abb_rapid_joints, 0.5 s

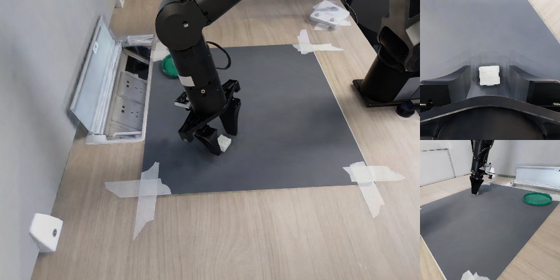R joints 9 122 -84 15 71 42, 342 105 20, -26 21 -94, 64 76 -1, 47. Camera 377 412 430, -2 -60 -80, -100 7 -2
MoveAbsJ [8.6,122.0,-83.6,15.2,70.9,42.0], vmax, fine, tool0;
g_MoveTo 47.2;

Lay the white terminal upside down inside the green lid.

MoveAbsJ [7.8,122.6,-83.2,15.6,69.7,40.6], vmax, fine, tool0;
g_MoveTo 42.7;
